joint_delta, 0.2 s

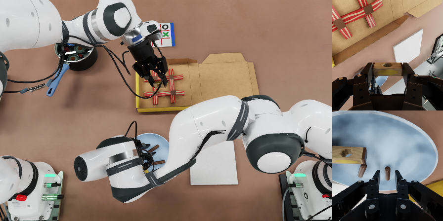R joints 68 65 34 -62 -47 85 -20, 115 94 26, 32 -48 -81, 82 57 -1, 34. L joints -34 20 -7 -113 -42 116 4, 336 53 178, -52 -40 -75, -17 -82 55, 52. Camera -108 16 1032, 36 1 -93, 0 -100 -1

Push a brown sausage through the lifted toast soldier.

R508515499522498498504501 L512570480569434472478460
